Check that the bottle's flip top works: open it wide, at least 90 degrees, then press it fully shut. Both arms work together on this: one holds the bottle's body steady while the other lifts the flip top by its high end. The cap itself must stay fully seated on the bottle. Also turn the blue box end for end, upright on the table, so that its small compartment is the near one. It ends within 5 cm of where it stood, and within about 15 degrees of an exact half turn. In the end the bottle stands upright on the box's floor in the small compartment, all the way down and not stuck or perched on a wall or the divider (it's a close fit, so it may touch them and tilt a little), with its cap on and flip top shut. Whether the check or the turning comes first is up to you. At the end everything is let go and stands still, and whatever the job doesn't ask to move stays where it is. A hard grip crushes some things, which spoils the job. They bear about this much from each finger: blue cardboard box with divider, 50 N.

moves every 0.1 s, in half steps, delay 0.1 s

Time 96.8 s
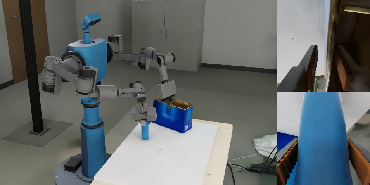C520 R510704676509577564401500515048 L551693705523595480566500575022

hold
hold
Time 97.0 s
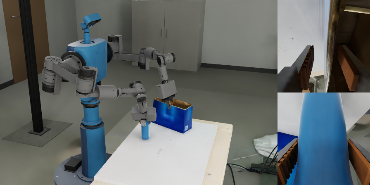C520 R510704676509577564401500515048 L551693705523595480566500575026

hold
L499480503500500500504
L496460506
L478440504497508499517
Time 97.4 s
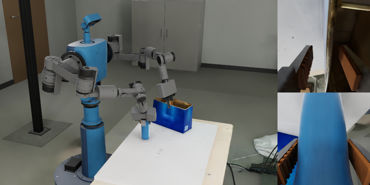C520 R510704676509577564401500515048 L551690705523595479566500575029

L465428502495518498516
L441454490488538496500
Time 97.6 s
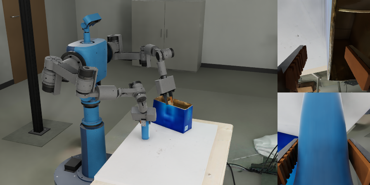C520 R510704676509577564401500515048 L547683705523595477570501572044

L417484477483556494500
L412494475482560492500
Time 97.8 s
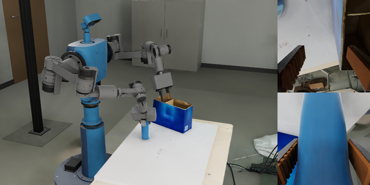C520 R510704676509577564401500515048 L540679704520593469581502559046

L412494475482560492500
L419494477483554494500
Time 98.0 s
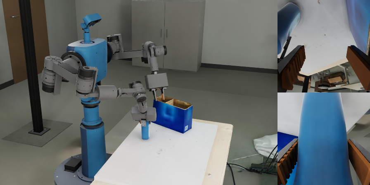C520 R510704676509577564401500515048 L530678701515590458593502538046

L429496479483548495500
L439496484488540496500
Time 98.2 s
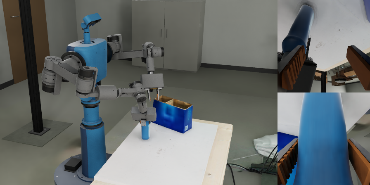C520 R510704676509577564401500515048 L522678698508587451598502518046

L450496486490532497500
L464498490493522498500
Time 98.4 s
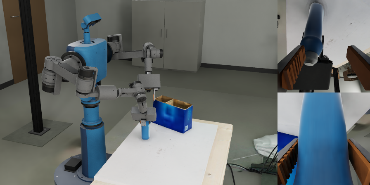C520 R510704676509577564401500515048 L515677696502584446600501504046

L478500493496514500500
L490500497497508499500
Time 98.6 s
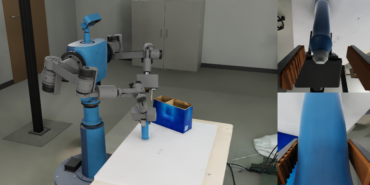C520 R510704676509577564401500515048 L512677695498583445600500496046

hold
hold
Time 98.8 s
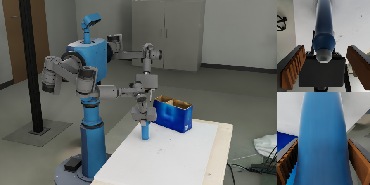C520 R510704676509577564401500515048 L511677695497583444600500494046

hold
hold
L498506494500500500460
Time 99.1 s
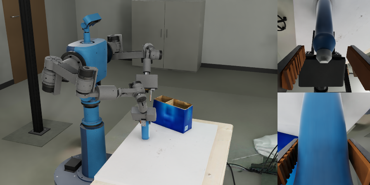C520 R510704676509577564401500515048 L511677695497583444600500494046

L497512486500500500460
L498514484500500500480
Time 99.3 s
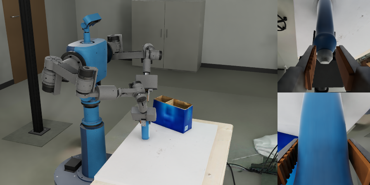C520 R510704676509577564401500515048 L511678694497583444600500494013

L499512485500500500495
L498514484
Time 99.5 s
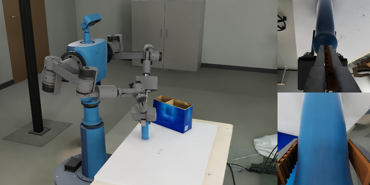C520 R510704676509577564401500515048 L511679693497583444600500494000

L498514484
L498512477
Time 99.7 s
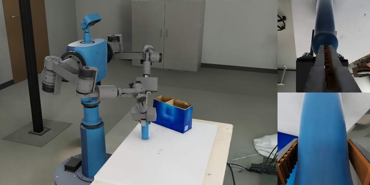C520 R510704676509577564401500515048 L511681691497583444600500494000

L497510469
L497506474
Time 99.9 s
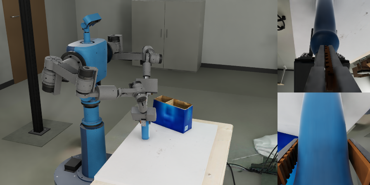C520 R510704676509577564401500515048 L511682688497583444600500495000

L497502480
L497498486
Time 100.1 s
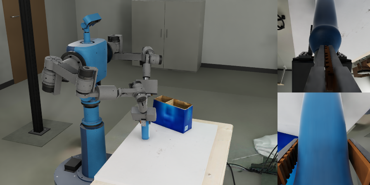C520 R510704676509577564401500515048 L511682686497583444600500495000

L499494492
L500492494
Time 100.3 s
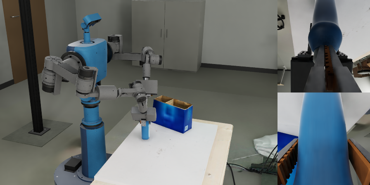C520 R510704676509577564401500515048 L510683685497583444600500495000

L499488496
L497484492
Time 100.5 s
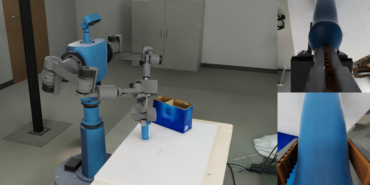C520 R510704676509577564401500515048 L510682684497583444600500494000

L498484490
L499484485
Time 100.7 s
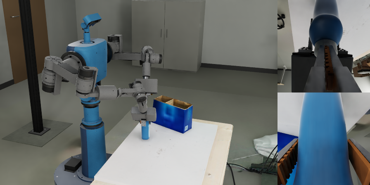C520 R510704676509577564401500515048 L510680683497583444600500494000

L498482482
L498486477
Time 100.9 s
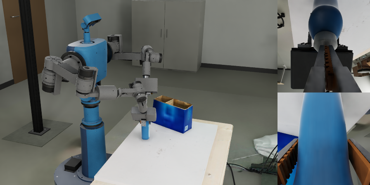C520 R510704676509577564401500515048 L510678681497583444600500495000

L497492474
L496498472
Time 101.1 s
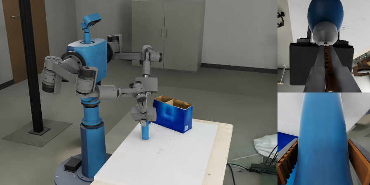C520 R510704676509577564401500515048 L510677679497583444600500495000

L495504470
L495512476
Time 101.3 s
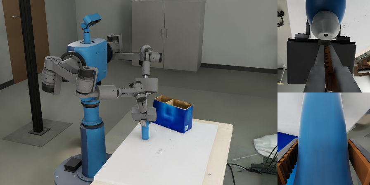C520 R510704676509577564401500515048 L510676676497583444600500495000

L496516484
L499512492
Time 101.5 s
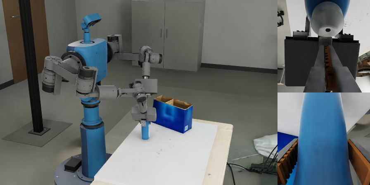C520 R510704676509577564401500515048 L510678674497583444600500494000

L499506496
L501488502
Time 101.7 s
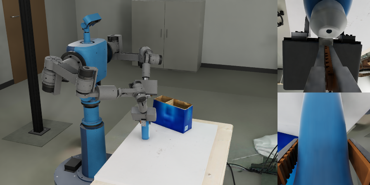C520 R510704676509577564401500515048 L509679673497583444600500494000

L501472508
L500464496
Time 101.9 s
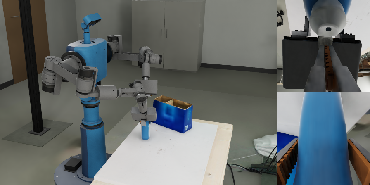C520 R510704676509577564401500515048 L510677673497583444600500494000

L499464481
L497478486
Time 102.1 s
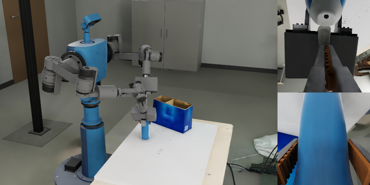C520 R510704676509577564401500515048 L510673672497583444600500495000

L499494496
hold
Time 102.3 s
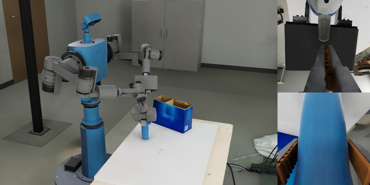C520 R510704676509577564401500515048 L510671671497582443600500495000

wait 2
L498502484
L496504465
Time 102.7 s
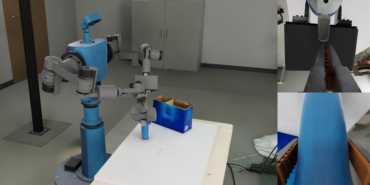C520 R510704676509577564401500515048 L510671670497582444600500495000

L493514470
L496524482
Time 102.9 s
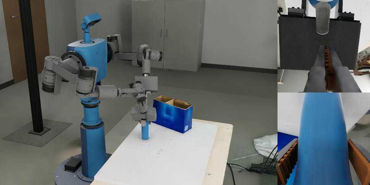C520 R510704676509577564401500515048 L509672667497582444600500494000

L500526494
L500524504
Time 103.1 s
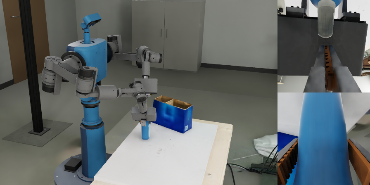C520 R510704676510577564401500515048 L509675666497583444600500494000

L502508510
L501494515
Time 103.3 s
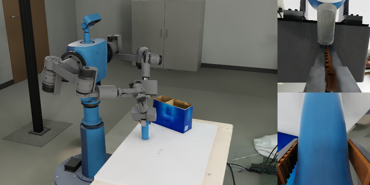C520 R510704676510577564401500515048 L509676666497582443600500494000

L501488519
L504484522
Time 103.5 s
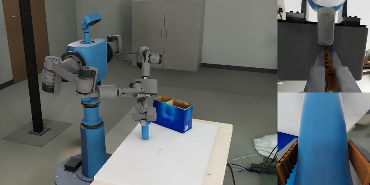C520 R510704676510577564401500515048 L509675667497582443600500494000

L505486524
L503492525
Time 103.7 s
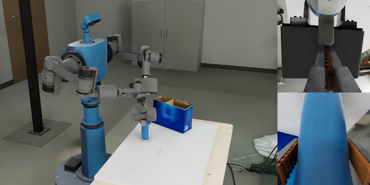C520 R510704676510577564401500515048 L509674670497583444600500494000

L503500526
L505506530
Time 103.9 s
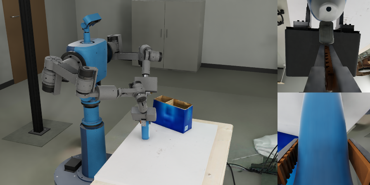C520 R510704676510577564401500515048 L509674673497582444600500494000

L505510530
L503512526
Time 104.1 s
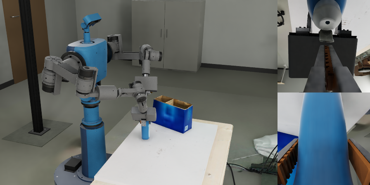C520 R510704676510577564401500515048 L510674676497583444600500494000

L503512520
L502510512
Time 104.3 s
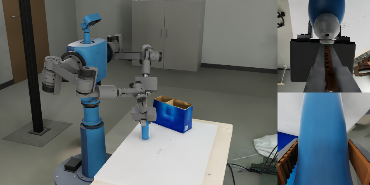C520 R510704676510577564401500515048 L510676679497583444600500494000

L502504506
hold
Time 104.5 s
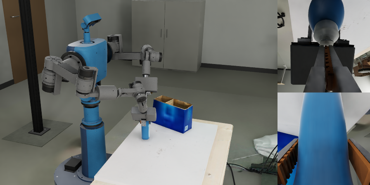C520 R510704676510577564401500515048 L510676680497583444600500494000

hold
hold
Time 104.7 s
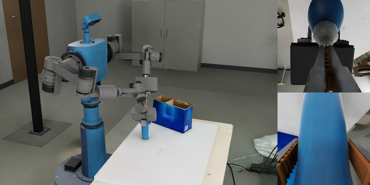C520 R510704676510577564401500515048 L510677680497583444600500494000

L500502500
L500504500
L500504500
L500504500
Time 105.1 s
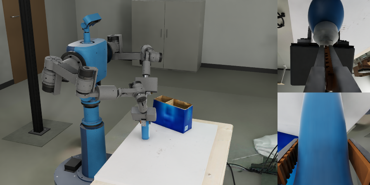C520 R510704676510577564401500515048 L510677680497583444600500494000

L500504500
L500504500
